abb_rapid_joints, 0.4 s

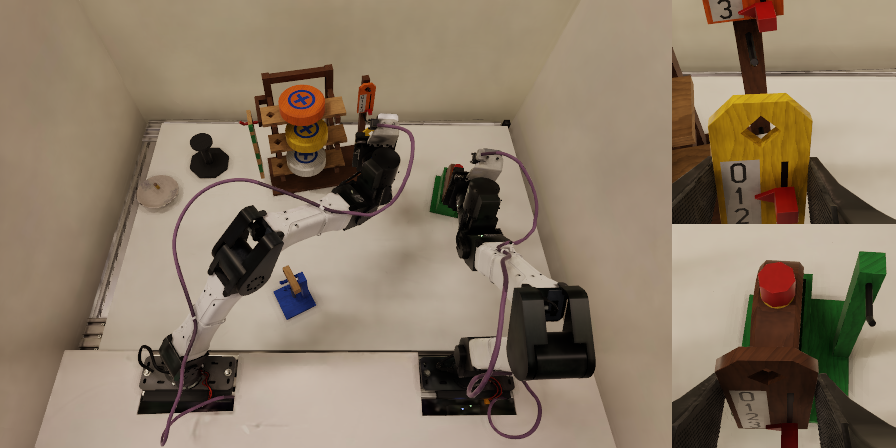R joints 2 77 35 26 12 4, 407 -321 175, 95 -16 -27, -17 -99 -1, 40. L joints -51 134 108 20 -53 -2, 494 -99 225, 100 2 -5, 2 -100 -4, 40. Camera -166 -8 964, 50 -1 -86, 0 -100 1
T_ROB_R: MoveAbsJ [2.4,76.5,35.2,25.8,11.7,3.8], vmax, fine, tool0;
T_ROB_R: g_MoveTo 39.9;
T_ROB_L: MoveAbsJ [-51.3,133.9,108.1,20.3,-52.6,-2.1], vmax, fine, tool0;
T_ROB_L: g_MoveTo 40.1;

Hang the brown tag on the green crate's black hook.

T_ROB_R: MoveAbsJ [-4.7,75.9,32.1,23.2,7.4,2.6], vmax, fine, tool0;
T_ROB_R: g_MoveTo 38.3;
T_ROB_L: MoveAbsJ [-49.9,137.8,114.0,18.3,-52.1,-3.2], vmax, fine, tool0;
T_ROB_L: g_MoveTo 38.2;
